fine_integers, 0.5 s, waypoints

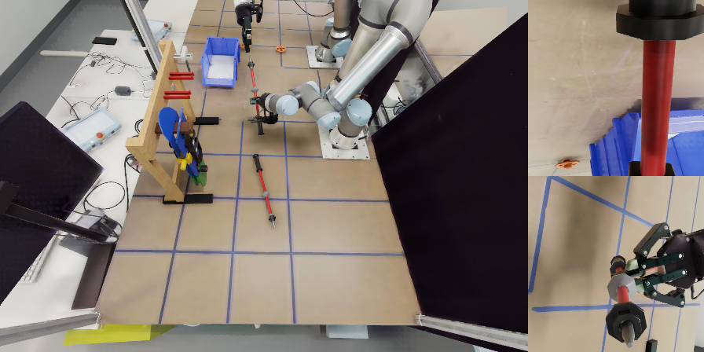R 517 70 314, -17 79 -59, -16 57 81, 74. L 475 258 171, 41 -72 -56, 91 36 22, 13. Camera 453 1085 914, -2 -47 -88, -100 -1 3
51656,7035,31407,3382,-27124,-13840,7400,47495,25822,17137,13398,17394,-4494,1269

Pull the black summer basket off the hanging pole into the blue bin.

50444,12795,26840,3294,-27077,-13738,6221,47507,25821,17131,13383,17397,-4513,25
